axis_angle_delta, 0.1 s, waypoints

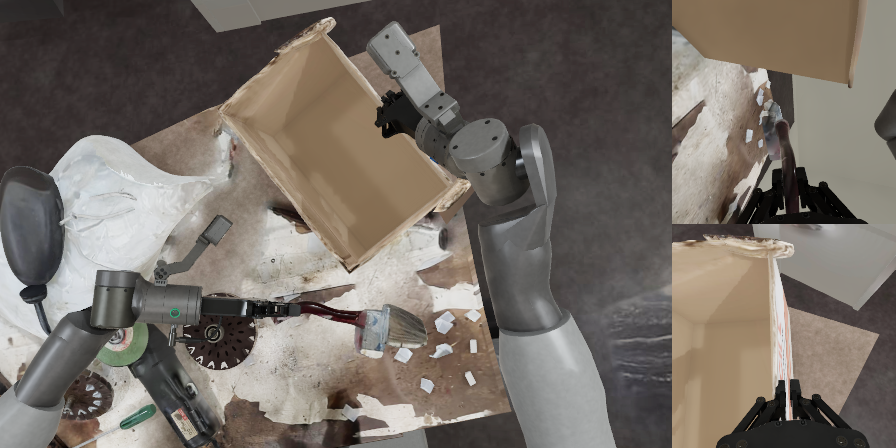R 632 -321 189, 61 31 -73, 45 -89 0, 5. L 357 -112 154, -27 -89 -38, -7 -38 92, 13. Camera 401 -294 875, 10 12 -99, -20 -97 -14

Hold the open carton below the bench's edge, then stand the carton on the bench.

right position: -0.4 -0.1 2.0; rotation: 0.31 -0.67 0.67 1.1; gripper: 0.0
left position: 0.1 -0.1 0.0; rotation: -0.22 -0.67 0.71 0.5; gripper: 0.0
